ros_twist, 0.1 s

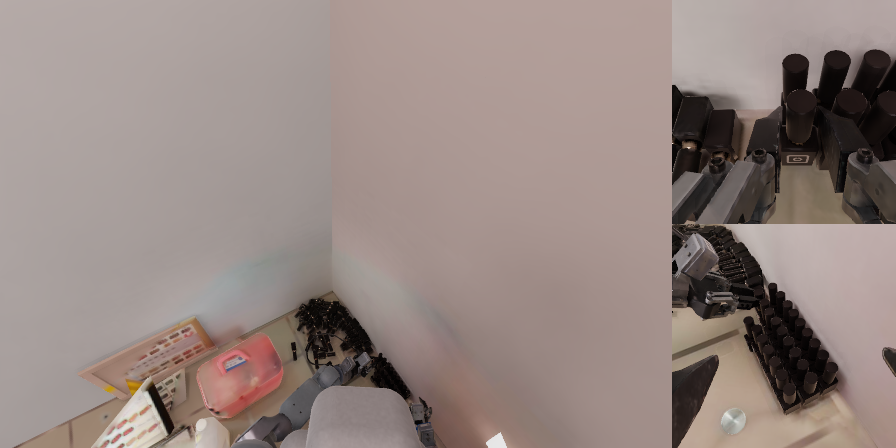R 297 -213 227, 80 11 -59, 15 -99 1, 101. L 493 -124 67, 47 -69 -55, -83 -56 0, 22. Camera -50 33 1539, 68 3 -73, 4 -100 0

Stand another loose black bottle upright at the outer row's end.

right_twist: {linear: {x: 0.000, y: 0.000, z: 0.000}, angular: {x: 0.00, y: 0.00, z: 0.00}}
right_gripper: {position: 0.101}
left_twist: {linear: {x: -0.032, y: 0.036, z: 0.057}, angular: {x: 0.00, y: 0.00, z: 0.00}}
left_gripper: {position: 0.022}
